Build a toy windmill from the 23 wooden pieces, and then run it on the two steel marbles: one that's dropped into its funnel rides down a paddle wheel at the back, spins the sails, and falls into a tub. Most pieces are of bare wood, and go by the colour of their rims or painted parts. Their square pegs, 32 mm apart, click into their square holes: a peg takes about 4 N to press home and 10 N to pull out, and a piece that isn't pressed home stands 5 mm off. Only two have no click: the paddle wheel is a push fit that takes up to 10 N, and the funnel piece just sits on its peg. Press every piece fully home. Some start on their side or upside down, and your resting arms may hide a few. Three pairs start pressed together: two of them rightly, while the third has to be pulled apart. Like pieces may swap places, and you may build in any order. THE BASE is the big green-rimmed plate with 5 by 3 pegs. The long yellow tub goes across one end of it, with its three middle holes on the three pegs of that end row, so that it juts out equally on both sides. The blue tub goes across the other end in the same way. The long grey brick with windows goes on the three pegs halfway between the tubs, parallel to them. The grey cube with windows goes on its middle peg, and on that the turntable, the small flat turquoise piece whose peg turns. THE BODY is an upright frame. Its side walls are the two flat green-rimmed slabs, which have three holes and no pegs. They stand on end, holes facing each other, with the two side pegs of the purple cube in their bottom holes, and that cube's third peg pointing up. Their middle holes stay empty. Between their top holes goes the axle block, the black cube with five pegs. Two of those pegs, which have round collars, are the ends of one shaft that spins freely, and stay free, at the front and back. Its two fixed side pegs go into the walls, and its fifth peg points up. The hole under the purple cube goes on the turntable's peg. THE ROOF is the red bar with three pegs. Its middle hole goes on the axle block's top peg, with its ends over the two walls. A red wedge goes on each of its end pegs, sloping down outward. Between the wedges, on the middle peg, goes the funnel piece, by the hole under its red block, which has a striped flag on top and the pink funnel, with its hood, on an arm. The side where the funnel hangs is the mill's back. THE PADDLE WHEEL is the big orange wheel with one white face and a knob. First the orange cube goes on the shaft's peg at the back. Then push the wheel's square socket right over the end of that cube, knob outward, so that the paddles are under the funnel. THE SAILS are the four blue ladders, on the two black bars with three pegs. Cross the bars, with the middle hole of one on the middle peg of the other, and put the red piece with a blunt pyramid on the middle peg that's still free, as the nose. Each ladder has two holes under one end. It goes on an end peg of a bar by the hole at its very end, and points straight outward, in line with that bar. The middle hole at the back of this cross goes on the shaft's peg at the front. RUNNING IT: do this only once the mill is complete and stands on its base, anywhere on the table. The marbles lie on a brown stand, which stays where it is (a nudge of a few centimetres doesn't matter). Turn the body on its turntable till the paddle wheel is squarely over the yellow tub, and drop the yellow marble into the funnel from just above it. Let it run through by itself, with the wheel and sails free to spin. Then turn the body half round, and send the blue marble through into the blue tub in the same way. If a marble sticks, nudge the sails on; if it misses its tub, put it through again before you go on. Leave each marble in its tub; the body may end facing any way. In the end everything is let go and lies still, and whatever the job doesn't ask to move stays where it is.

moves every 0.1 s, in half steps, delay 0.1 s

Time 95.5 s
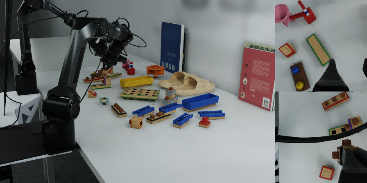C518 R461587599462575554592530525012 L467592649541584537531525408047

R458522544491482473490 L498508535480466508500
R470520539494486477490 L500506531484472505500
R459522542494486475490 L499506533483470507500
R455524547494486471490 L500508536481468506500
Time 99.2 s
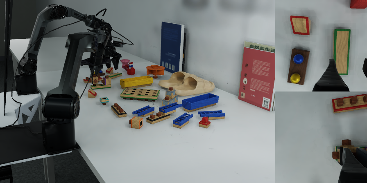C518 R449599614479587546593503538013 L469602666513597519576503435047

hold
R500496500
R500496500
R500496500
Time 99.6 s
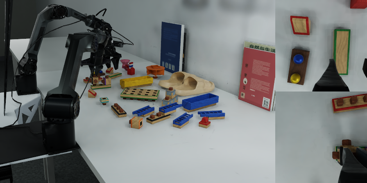C518 R449600614479587546592502538013 L469602666513597519576503435047

R499496502
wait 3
R498498499
R498498499501502503490
R498500499
R498504499
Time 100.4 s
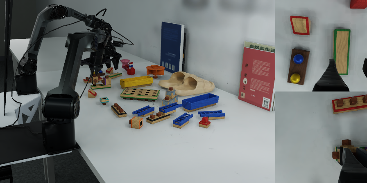C518 R449599614479586546593503538013 L469602666513597519576503435047

R500508500
R500508500
R500508500
R500512500
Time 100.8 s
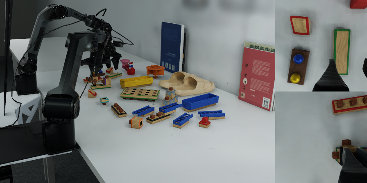C518 R449599615479586547593503537013 L469602666513597519576503435047

R500532491494498499490
R499552484488498501490
R497574474482496500490
R498588468477496502490
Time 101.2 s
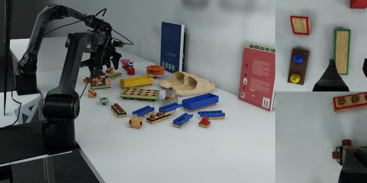C518 R449601614478586546592503538013 L469602666513597519576503435047

R496588467477496502490
R496584467477498502490
R498580468477498502490
R499532488491500500490
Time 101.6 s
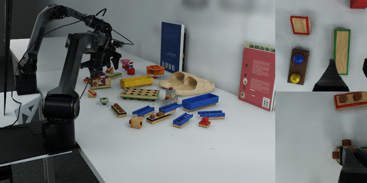C518 R449602614478586545592503539013 L469602666513597519576503435047

R502488510506504501490
R501492507
R502498505
hold
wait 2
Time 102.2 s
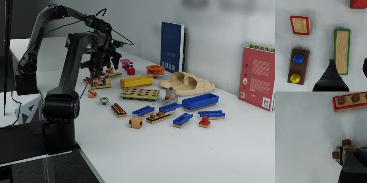C518 R449602614479586547593503538013 L469602666513597519576503435047

R500498500500500500514 L504522506
R500498500500500500509 L507542512
R500498500500500500505 L509550513
L505550512
R504486493 L504540506
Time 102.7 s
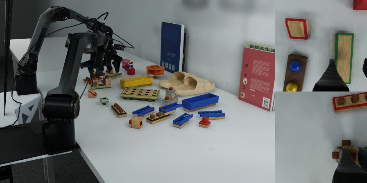C518 R449602614479586547593502538021 L470607668514597519576502435047

R506472483 L500532504
R519460467501504498500 L497524501
R532456453499510497500 L496520500
R544464442503516495500 L494516499
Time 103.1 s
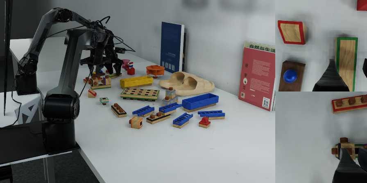C518 R450595610480585548593502536021 L471611669514597519576502435047

R553470437506520492500 L492512498
R552480441506520492500 L493508496
R553484442505520489500 L491508496498498504460
R556486436505520489500 L491508496498498504460
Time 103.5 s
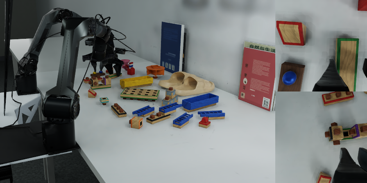C518 R457589600487584553597498525021 L472612670514597519576502436034

R559486431505522489500 L493508496498500504466
R560486429506522487500 L493508496498500504470
R560488429506524487500 L493508496498500504470
R560490429508524488500 L493506496498500504470
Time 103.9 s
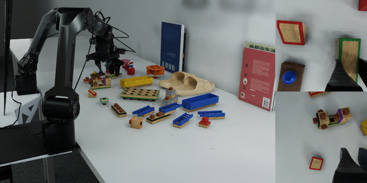C518 R466586589499582557599493513021 L472612670514597519577502436030

R558488428508522488500 L493506496
R556488432506522487500 L493506496
R551488438505518489500 L495506497
R539492452504514493500 L495506497
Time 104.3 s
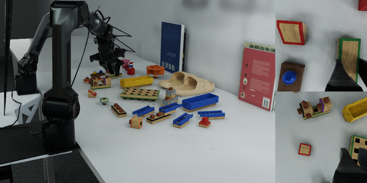C518 R474583577510579561599487499021 L472612670514597519577502436030

R533496460504512493500 L495504497
R528496467501510494500 L496504498
R524498469501508494500 L496504498
R522500473501508494500 L496504498
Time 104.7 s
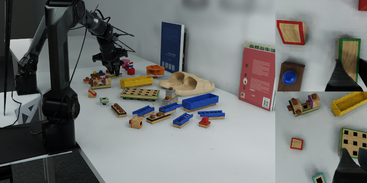C518 R478581571516577562599485493021 L472612670514597519577502436030

R518502478500506496500 L496504498
R515502483500504496500 L496504498
R514502485 L496504498
R514502485498504495500 L498504499
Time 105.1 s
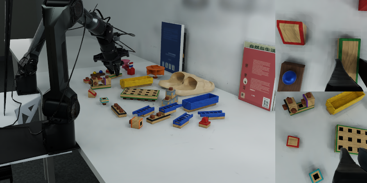C518 R479580568519576562598484490021 L472612670514597519577502436030

R515504483498504495500 L498504499
R514504485 L498502499
R510504489
R508506493
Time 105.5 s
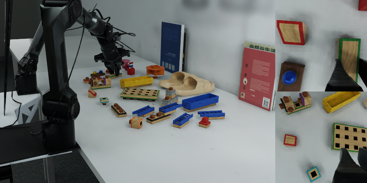C518 R481579566521575562598483487021 L472612670514597519577502436030

R506506496
R506506496
R506506496
R506506496
R504506497
R503506499
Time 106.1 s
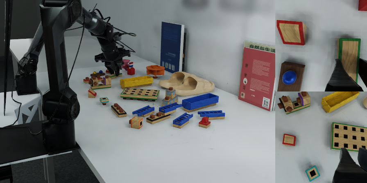C518 R481579566521576562598483487021 L472612670514597519577502436030

R503504499
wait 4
L498486499
L498470499
L495450487500504500490
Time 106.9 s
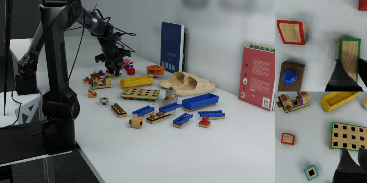C518 R482579566522576562598482488021 L471612669513597519577502436030

L499428475501508498490
L503400457504514493490
L513374446507520486490
L516370427509526482490
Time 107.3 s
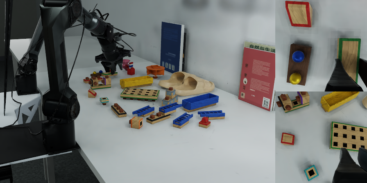C518 R482580566522576562598482488021 L465605663506599515574506433030

L512378412507528481490
L509406409504530482490
L508428411504528482490
L511444419505526480490
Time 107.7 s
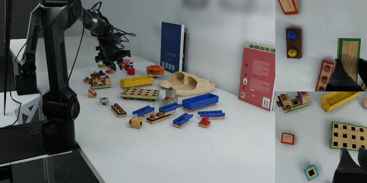C518 R482580566522576562598482488021 L463594648508599514563506422030

L511454419503526479490
L513460419503528479490
L517462421504526478490
L518464422503526475490
